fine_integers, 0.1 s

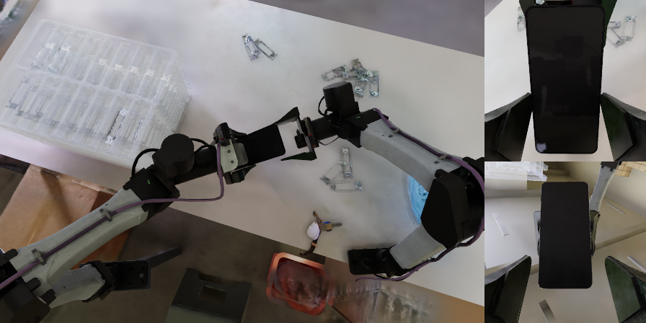R 326 -96 206, -21 96 -20, -94 -25 -21, 86. L 303 -10 218, 30 -92 -24, -94 -25 -22, 77. Camera 126 12 788, 25 -1 -97, -6 -100 0
32616,-9596,20640,-16147,10293,11108,8574,30340,-997,21844,15393,-14075,14285,7651

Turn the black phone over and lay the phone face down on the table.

32591,-9597,20669,-16143,10285,11120,8654,30794,-3492,21445,15333,-13979,14254,3503
